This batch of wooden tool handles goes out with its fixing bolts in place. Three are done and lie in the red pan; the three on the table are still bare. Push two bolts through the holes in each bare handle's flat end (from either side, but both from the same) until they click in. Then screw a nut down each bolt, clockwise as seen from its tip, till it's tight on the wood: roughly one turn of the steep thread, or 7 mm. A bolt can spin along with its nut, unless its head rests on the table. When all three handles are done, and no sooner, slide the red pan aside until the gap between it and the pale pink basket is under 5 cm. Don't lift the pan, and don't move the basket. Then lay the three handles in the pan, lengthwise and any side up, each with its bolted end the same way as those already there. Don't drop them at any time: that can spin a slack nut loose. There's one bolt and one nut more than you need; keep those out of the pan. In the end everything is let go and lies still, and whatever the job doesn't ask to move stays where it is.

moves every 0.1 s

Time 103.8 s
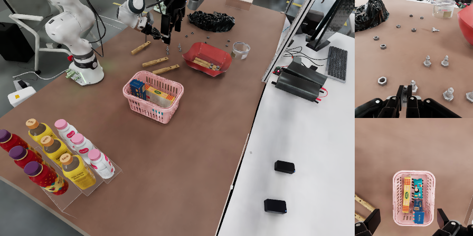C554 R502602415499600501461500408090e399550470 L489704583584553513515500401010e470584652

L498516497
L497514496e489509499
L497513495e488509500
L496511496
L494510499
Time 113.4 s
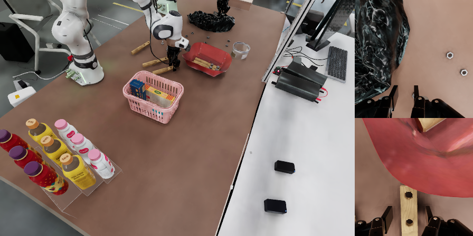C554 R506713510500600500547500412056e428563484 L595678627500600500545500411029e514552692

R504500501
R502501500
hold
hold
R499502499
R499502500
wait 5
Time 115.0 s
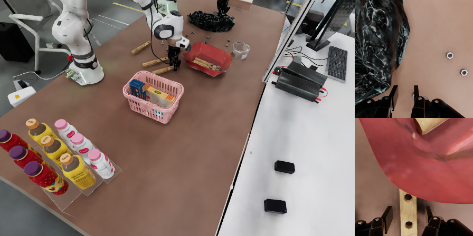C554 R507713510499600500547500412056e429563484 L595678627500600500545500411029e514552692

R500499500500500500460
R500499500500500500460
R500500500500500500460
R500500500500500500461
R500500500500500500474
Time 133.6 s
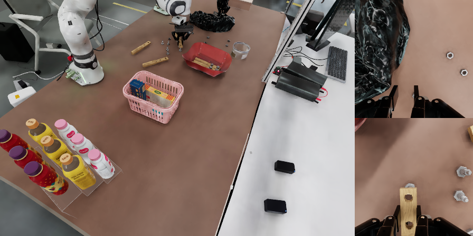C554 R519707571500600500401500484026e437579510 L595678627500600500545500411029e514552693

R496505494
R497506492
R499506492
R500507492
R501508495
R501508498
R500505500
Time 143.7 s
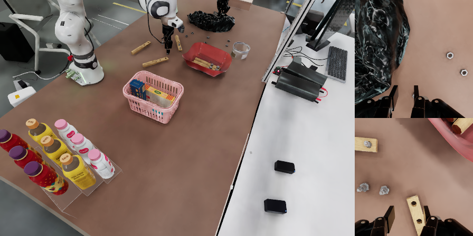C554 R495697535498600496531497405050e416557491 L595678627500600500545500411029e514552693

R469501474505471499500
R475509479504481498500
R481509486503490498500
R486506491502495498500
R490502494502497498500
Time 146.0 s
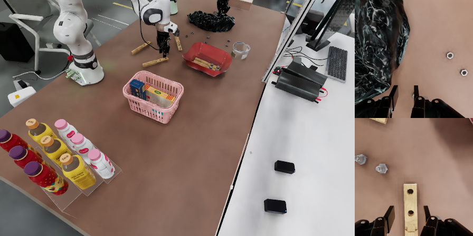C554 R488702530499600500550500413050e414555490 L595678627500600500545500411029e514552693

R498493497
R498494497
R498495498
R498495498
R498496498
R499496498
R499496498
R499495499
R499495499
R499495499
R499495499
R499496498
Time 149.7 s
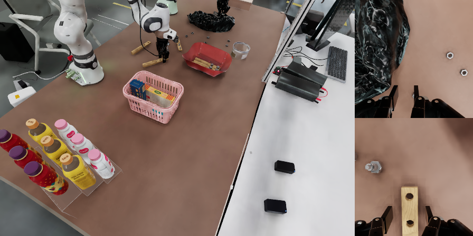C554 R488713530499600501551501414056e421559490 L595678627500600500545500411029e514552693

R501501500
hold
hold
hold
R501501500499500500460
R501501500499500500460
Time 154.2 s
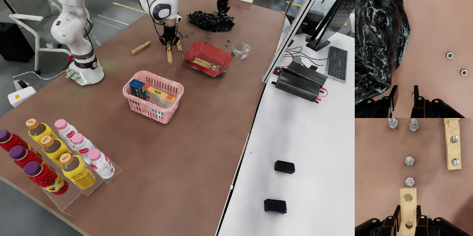C554 R498699541499600501600501509026e421559488 L595678627500600500545500411029e514552693

hold
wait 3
R499500498
R498500498
R497501508
R496502519
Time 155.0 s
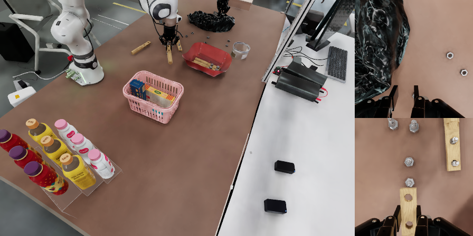C554 R498699542499600501600501510026e421559488 L595678627500600500545500411029e514552693

R494503530
R494504539
R496509540499503499490
R499514538498503500490
R502519526499503500490
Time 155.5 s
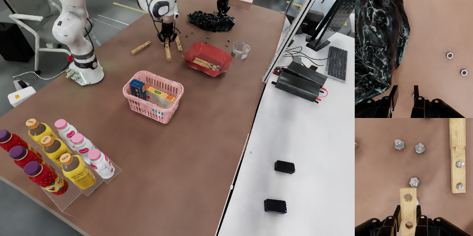C554 R494700553500600501599500512026e423560491 L595678627500600500545500411029e514552693

R505522515499503500490
R507517506499504500490
R507511503499504500490
R506505503498504500490
R505501504498503499490
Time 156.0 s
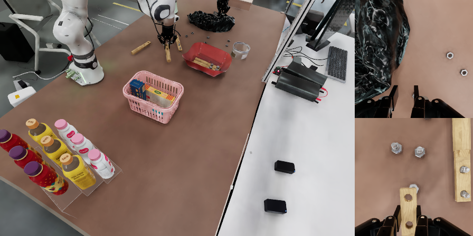C554 R495705555499600502599501511026e428563492 L595678627500600500545500411029e514552693

R504500504498503499490
R503500503498503499490
R503501503498503499490
R503501502498503499490
R503501502498503499490
R503501502498503499490
R503501503498503499490
R503501503498503499490
R503500503499503500490
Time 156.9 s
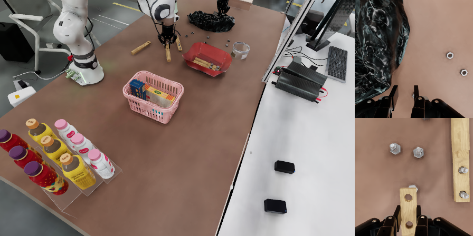C554 R495705555500600501599500511026e428564492 L595678627500600500545500411029e514552693

R503500502
R503500501
R502501501
R502501501
R501501502
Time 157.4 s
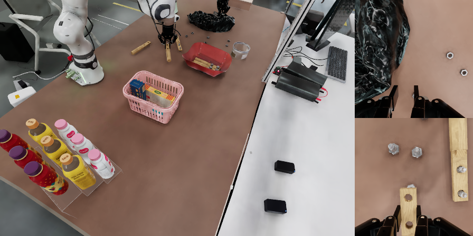C554 R496705555500600501600500510026e428564492 L595678627500600500545500411029e514552693

R501501502
R500501502
R500501502
R500501502
R500501502
R501501503
R501502503
R500502502
hold
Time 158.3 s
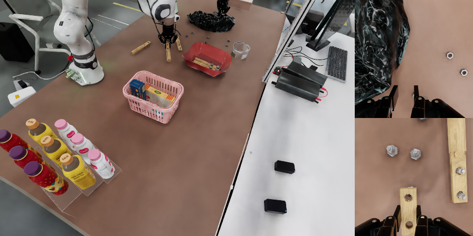C554 R496705556500600501600500509026e428564493 L595678627500600500545500411029e514552693

hold
hold
hold
hold
R500502499
R501505499
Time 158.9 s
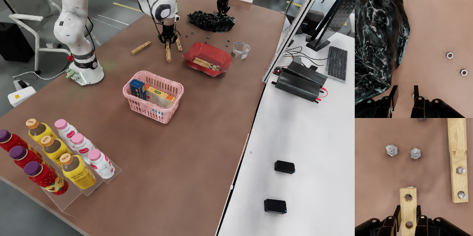C554 R496706556499600500600501508026e428564493 L595678627500600500545500411029e514552693

R501507500
R501508500
R501507502
R501505503
R500504502
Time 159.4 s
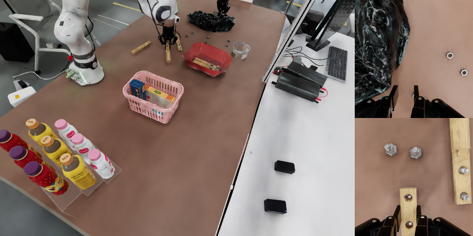C554 R496708556499600500600501508026e430565494 L595678627500600500545500411029e514552693

R498504501
R499504498
R500504497
R502504496
R503503497
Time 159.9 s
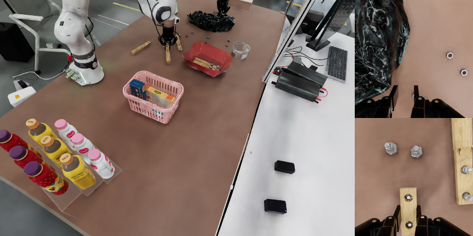C554 R496709555498600499600502508026e430566494 L595678627500600500545500411029e514552693

R504503499
R505503501
R504503503
R504504505
R502505504
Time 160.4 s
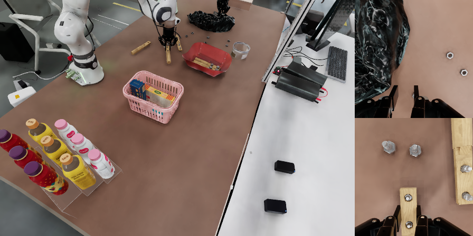C554 R496709555498600499600502508026e431566494 L595678627500600500545500411029e514552693

R500505502
R500507501
R501509501
R501511501
R501513501
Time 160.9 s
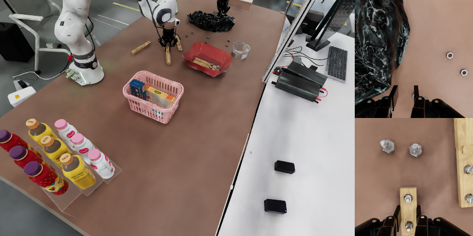C554 R496712555498600499600502508026e432567494 L595678627500600500545500411029e514552693

R501510502
R501507502
R500506502
R500506502
R500506502
R500506502
R500506502
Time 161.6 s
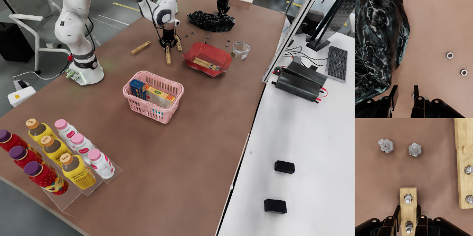C554 R496713556499600499600501508026e432568495 L595678627500600500545500411029e514552693

R500506501
R499506501
R499506500
R499506500
R499506500
R499506500
R499502500500500500524
R500499500500500500524
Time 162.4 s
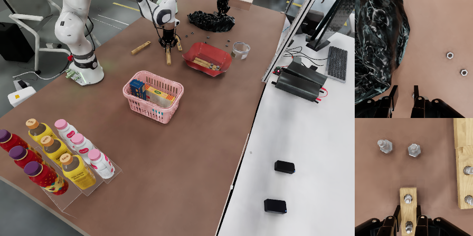C554 R496713556499600499600501508030e433568495 L595678627500600500545500411029e514552693

R499499500500500500524
R500499500500500500516
R501483500
R501468500
R484453507500509499500
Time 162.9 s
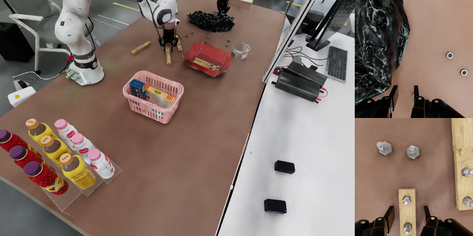C554 R497711557500600500600500507050e431567495 L595678627500600500545500411029e514552693

R464440511500517500500
R438445518500528500500
R417455519499534500500
R407468516498537500500
R406477514498538500500
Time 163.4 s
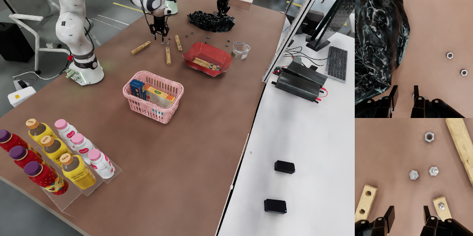C554 R477698570499600501596501471050e418559498 L595678627500600500545500411029e514552693

R419483510498534500500
R432487507499531499500
R453499500500523499500
R470510495501516499500
R484513491501509499500
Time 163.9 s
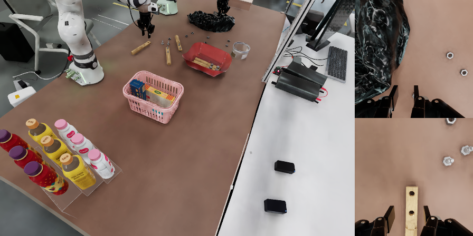C554 R456698576499600499582500443050e408555501 L595678627500600500545500411029e514552693

R493512489500505499500
R497508491
R498504493
R498501495
R498500495
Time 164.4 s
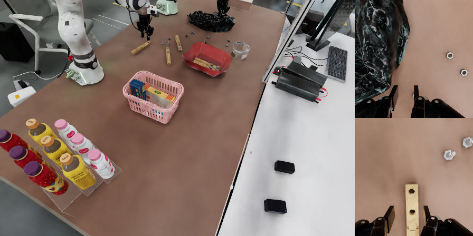C554 R455701575499600499580501440050e409555501 L595678627500600500545500411029e514552693

R499499495
R499499495
R499499495
R499499495
R498499495
R498499495
R498499495
R499498495
R499498495
R499498496
R500498496
R500497496
R500507496500500499506
R501516497500500499506
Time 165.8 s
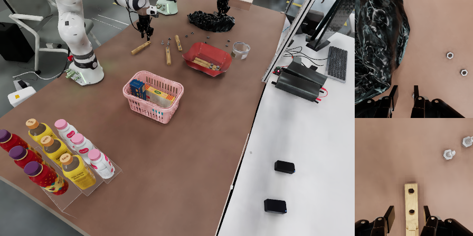C554 R455702574500600499580500440053e409556502 L595678627500600500545500411029e514552693

R501526497500500500506
R499534499
R499533501
R499530502
R500518503
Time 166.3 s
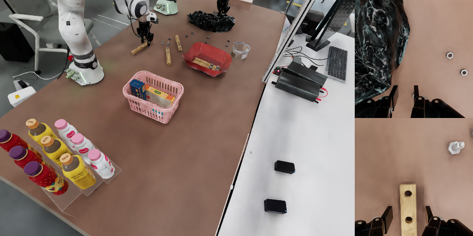C554 R455712572500600499580500440056e416559504 L595678627500600500545500411029e514552693

R502509505
R504501505
R504498505
R504498505
R503499504
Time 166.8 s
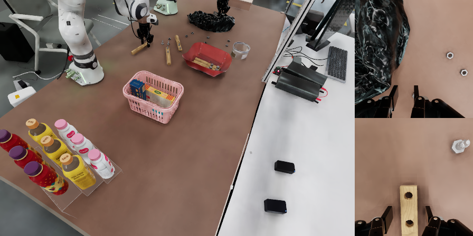C554 R455714573499600500580500440056e417561505 L595678627500600500545500411029e514552693

R503499503
R503499503
R504499503
R504499503
R504499503
R504499503
R504499503
R503499503
R502500501
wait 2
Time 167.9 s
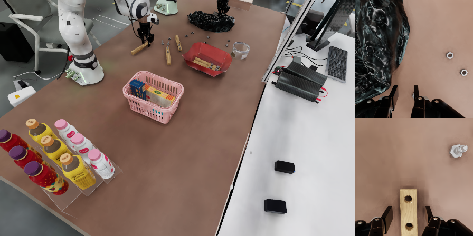C554 R456713574500600500580500440056e417561505 L595678627500600500545500411029e514552693

R499501499
hold
hold
hold
hold
hold
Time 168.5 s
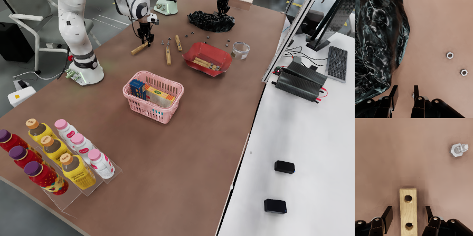C554 R456713573499600499580500440056e418561505 L595678627500600500545500411029e514552693

hold
R499500500500500500460
R500500500500500500460
R500500500500500500460
R500500500500500500461
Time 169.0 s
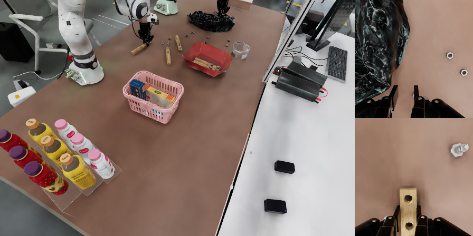C554 R455713573499600499580500440026e418561505 L595678627500600500545500411029e514552693

R500500500500500500474
R500500500500500500474
R500500500500500500474
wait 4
R500487500
R500474500
R513460506500519500490
R526448510501538500490
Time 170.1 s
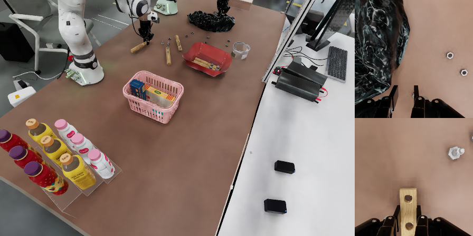C554 R457709575499600499575500434026e417560505 L595678627500600500545500411029e514552693

R538449512500553499490
R542455514501559499490
R537468514501557500490
R531478514501552501490
R521493513502540502490
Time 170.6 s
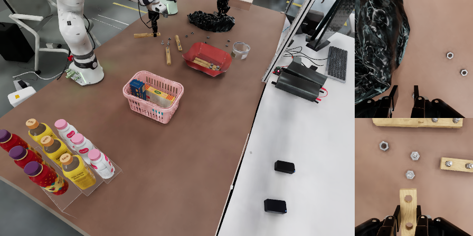C554 R473696579502600498516498401026e414559505 L595678627500600500545500411029e514552693

R514505513502531502490
R506513511502519503490
R501515508502511503490
R500510506502505503490
R500504505502503502490
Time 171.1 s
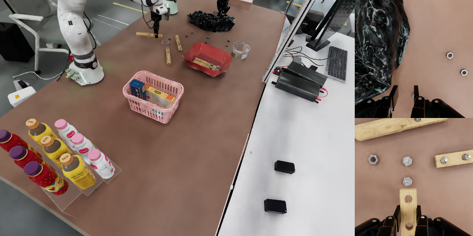C554 R475699581500600497495497400026e418562507 L595678627500600500545500411029e514552693

R501500505503502501490
R500498505503501501490
R500497504
R499498504
R499498504
R499498504
R499498504
R499498504
R499498504
R499498502
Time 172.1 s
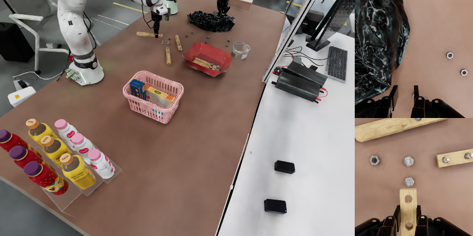C554 R476699582500600499493499400026e418562507 L595678627500600500545500411029e514552693

hold
hold
hold
R510500499
R520501498
